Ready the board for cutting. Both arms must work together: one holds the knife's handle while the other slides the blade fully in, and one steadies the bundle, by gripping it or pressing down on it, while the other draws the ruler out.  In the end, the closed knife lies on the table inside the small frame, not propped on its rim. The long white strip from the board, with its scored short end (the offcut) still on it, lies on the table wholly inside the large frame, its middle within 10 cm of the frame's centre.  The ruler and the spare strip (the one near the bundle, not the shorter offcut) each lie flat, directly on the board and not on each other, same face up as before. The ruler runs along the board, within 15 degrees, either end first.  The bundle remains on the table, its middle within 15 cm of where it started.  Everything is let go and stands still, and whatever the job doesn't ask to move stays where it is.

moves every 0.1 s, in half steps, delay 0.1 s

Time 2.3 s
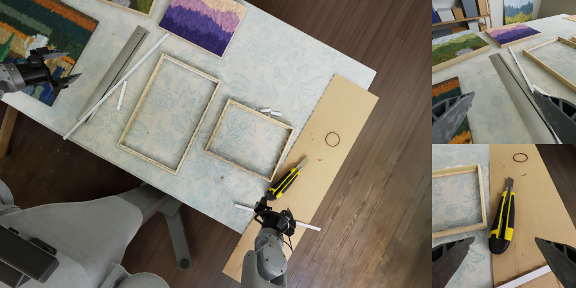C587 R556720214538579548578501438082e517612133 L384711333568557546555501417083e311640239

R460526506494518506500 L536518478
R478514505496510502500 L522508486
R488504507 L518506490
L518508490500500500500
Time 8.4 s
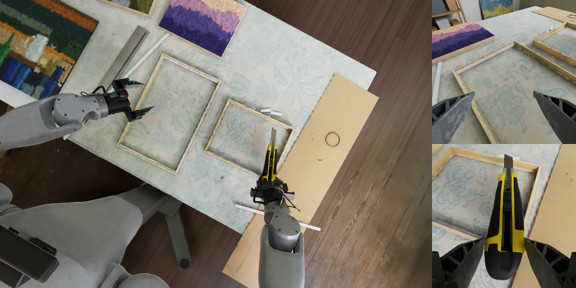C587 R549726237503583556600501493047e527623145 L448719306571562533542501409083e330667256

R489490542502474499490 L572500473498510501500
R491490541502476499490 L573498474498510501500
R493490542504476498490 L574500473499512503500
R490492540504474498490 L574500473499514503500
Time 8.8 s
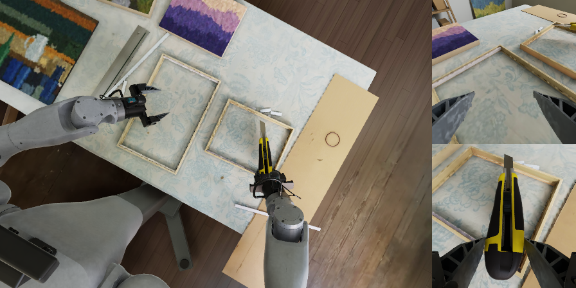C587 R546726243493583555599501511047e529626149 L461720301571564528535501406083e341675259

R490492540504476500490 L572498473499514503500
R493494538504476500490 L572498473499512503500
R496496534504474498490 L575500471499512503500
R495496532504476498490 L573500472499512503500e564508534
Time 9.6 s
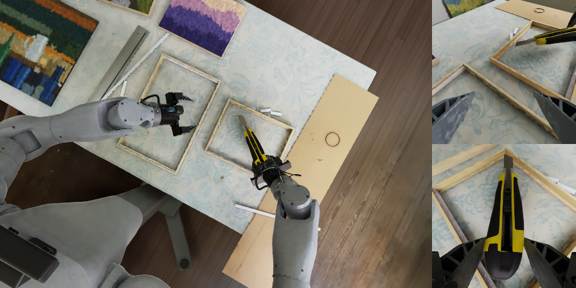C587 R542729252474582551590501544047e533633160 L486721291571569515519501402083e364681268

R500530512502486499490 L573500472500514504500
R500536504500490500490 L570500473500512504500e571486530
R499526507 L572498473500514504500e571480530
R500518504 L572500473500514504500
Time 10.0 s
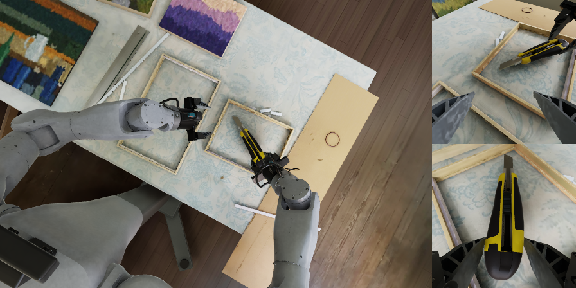C587 R541736253470582548586501552047e533637166 L500721285570571508510501401083e378680272

R500514504 L571500471500512504500
R502508504 L571500471500514504500
R502500504 L571500471500514504500e576468518
L566498475500512504500
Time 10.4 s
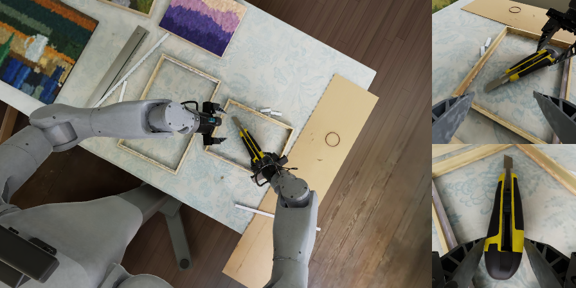C587 R541738254469582548585501552047e534638167 L513722280567574501501500400083e391677275

L542498484501508502500
L536498487501506502500
L534504486499506503500
L536498483501506502500
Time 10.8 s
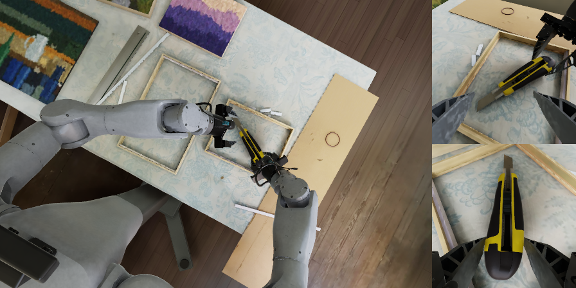C587 R541738254469582548585501552047e534638167 L522722276565576496495499400083e402671277

L528500489501506502500e532474508
L523500488e526474511
L519500497
L516500491503504501500
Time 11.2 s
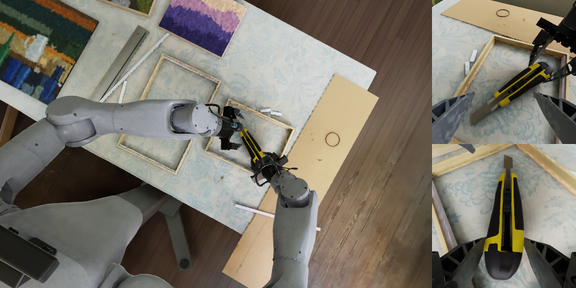C587 R541738254469582549585501552047e534638167 L527722275565576495493500400083e407668278

L514498492
L512498493
L512500493500502500500
L514500492e517480507
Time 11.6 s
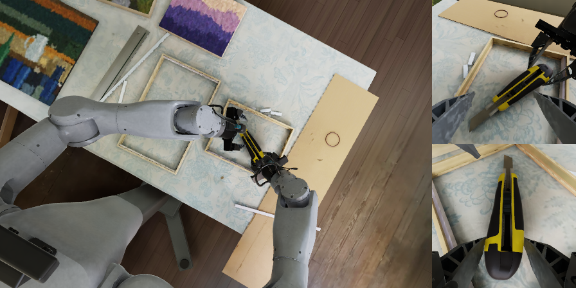C587 R541738254469582549585501552047e534638167 L528722274564576494491500400083e410667278

L511500494e514480508
L504500500
hold
hold
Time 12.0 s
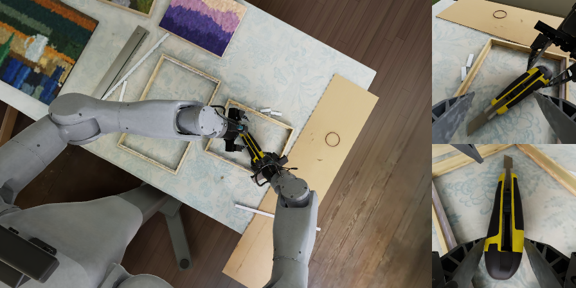C587 R541738254469582549585501552047e534638167 L530722273564577494491500400083e411664279

L503498496
L503500496
hold
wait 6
L501508497500502500460
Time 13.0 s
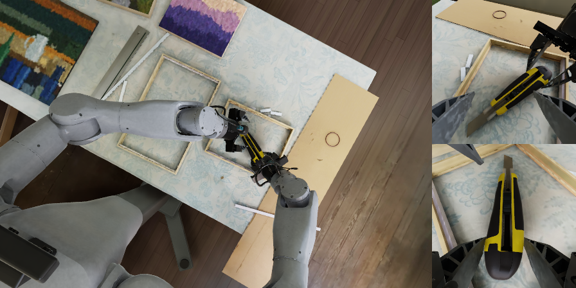C587 R541738254470582549585501552047e534638167 L530722273564576494491500400083e411664278

L503518494500502500460
L502524492501502502460
L501526490498502501460
L501526490498500501464
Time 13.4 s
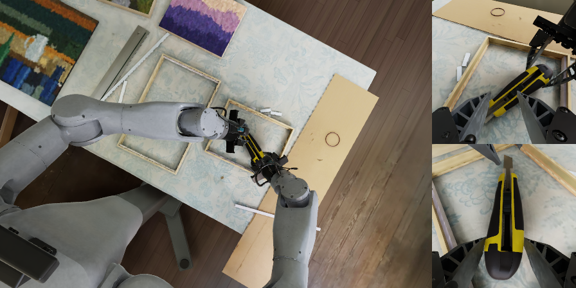C587 R541738254470582549585501552047e534638167 L531725272564576493489500401029e412665277

L501528493501500502481
L501524490
L500522491
L500514496
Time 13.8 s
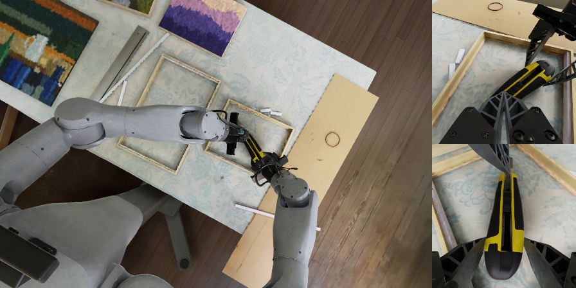C587 R541738254470582549585501552047e534638167 L531730271564577493489500401000e414666276

L498512496e504494503
L499512498e504494503
L498512501
L500512500
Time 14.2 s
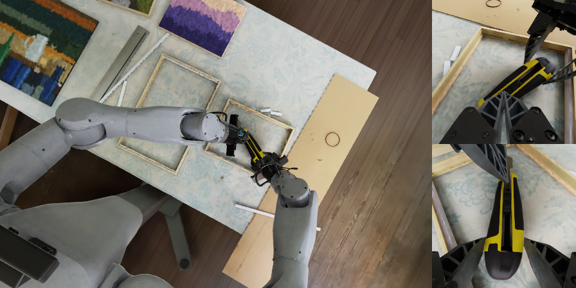C587 R541738254470582549585501552047e534638167 L531733270564577493489500401000e414665276

L501512497
L499514498
L499508498
L499504498
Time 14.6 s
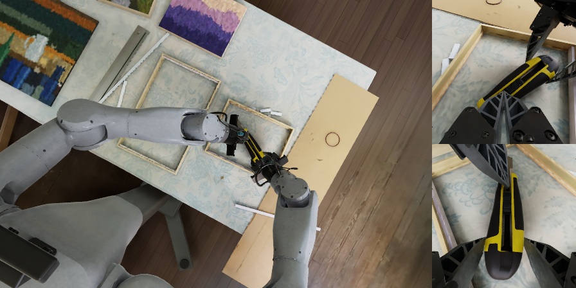C587 R541738254470582549585501552047e534638167 L532734270564577493489500401000e415666275

L497504499
L497504499
L497504499
L497504499
L497504499
L497504499
L497504499
L497504499
L497504499
L497504499
L497504499
L499504494
L499502489
L500502487
L500502484
L502502483
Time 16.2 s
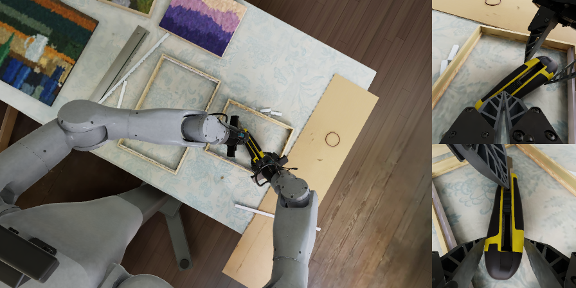C587 R541738254470582549585501552047e534638167 L532734269564577494490501401000e415666274

L502502478
L503502476
L504502473
R496500502 L506502469
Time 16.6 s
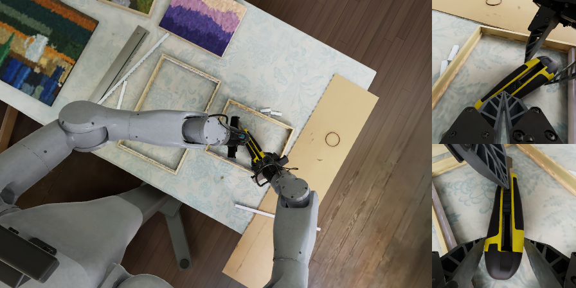C587 R542738253470582549585501552047e534638167 L532734269564577495491502400000e415666274

R496500502 L505502468
R496500502 L505502468
R496500502 L505502468
R495500503 L507502467
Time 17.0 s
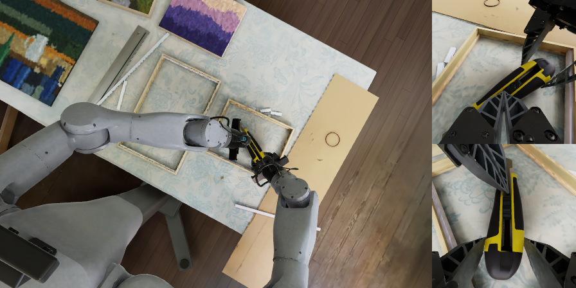C587 R542738253470582548585501552047e534638167 L534734267564577495491502400000e416666273

R495500503 L506502469
R495500503 L504502470
R495500503 L505502472
R495500503 L505502472
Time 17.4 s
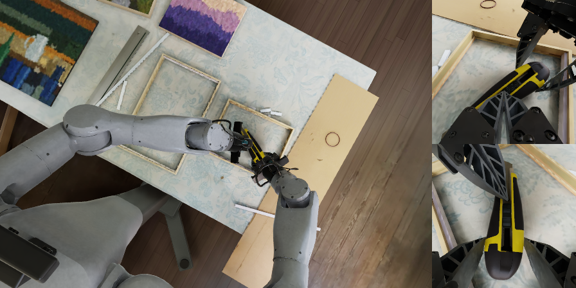C587 R542738253470582548585501552047e534638167 L535734264564576495490502400000e418667271

R496500502 L505502472
R496500502 L504502473
R495500503 L504502473
R495500503 L505502472
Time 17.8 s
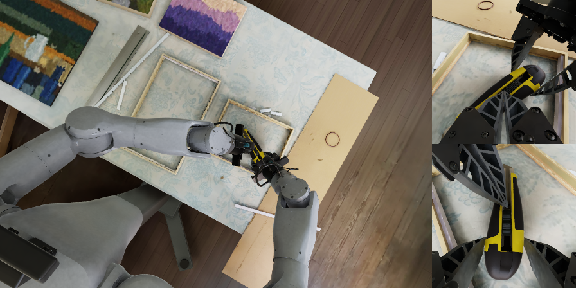C587 R542738253470582548585501552047e534638167 L536734261564576495490501401000e419667270

R496500502 L505502477
R496500502 L505502477
R495500503 L504504477
R495500503 L501504481
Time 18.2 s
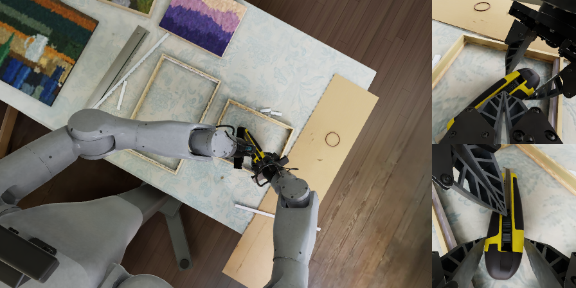C587 R542738253470582548585501552047e534638167 L538734259564576495490501401000e420667269

R495500503 L500504479e507494501
R496500502 L503504476e509494500
R495500503 L502504478
R495500503 L500504479
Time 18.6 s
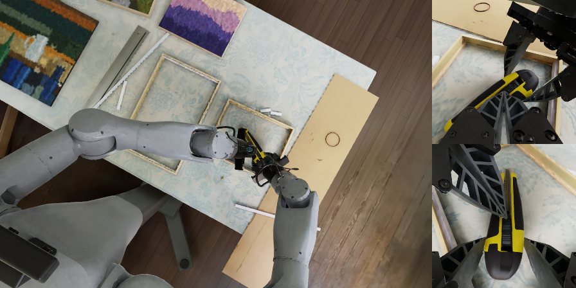C587 R542738253470582548586500552047e534638167 L538734258564577495491502400000e421666269

R493500504 L498504480
R493500504 L498504480
R493500504 L498504480
R493500504 L498504480
R493500504 L498504480
R493500504 L498504480
R493500504 L498504480
R491500505 L498504480
R491500505 L498504480
R493500504 L498504480
R493500504 L498504480
R491500505 L498504480
R491500505 L496490493
R491500505 L494476506
R493500504 L488458525496496502500
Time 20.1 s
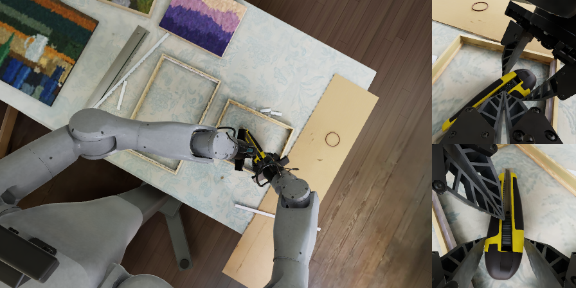C587 R542738253470582549586500552047e534638167 L538733257563577493489500401000e421665269

R496500500 L483446548496488505500
R497500499500500500520 L477442549497486506500
R497500499500500500520 L475442550497486506500
R499500498500500500517 L464454547496486505540
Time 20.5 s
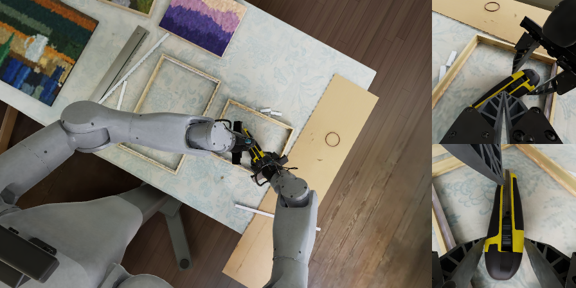C587 R541738254470582549585500552063e534638167 L532724265558581496497496400000e416664275

L456466549496486505540e463490536
R501476497500498500500 L447484545495486507540e456492536
R501450497499496498500 L443490549499486507533
R508432493496488493500 L441494541497486506520
